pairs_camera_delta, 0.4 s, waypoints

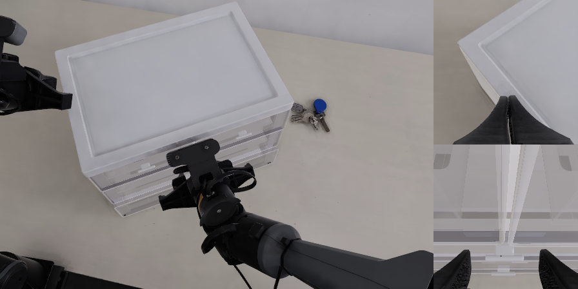R -32 51 650, -23 -26 94, 93 -33 14, 56. L -253 -91 521, 20 -20 96, 95 27 -15, 0. Camera 708, 0 -45 -89

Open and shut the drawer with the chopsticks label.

R: position x=+10 y=+29 z=+2 rotation rx=-8.5 ry=-7.8 rz=-3.1 grip=+1 | L: position x=+0 y=+0 z=+0 rotation rx=+0.1 ry=-0.1 rz=+0.1
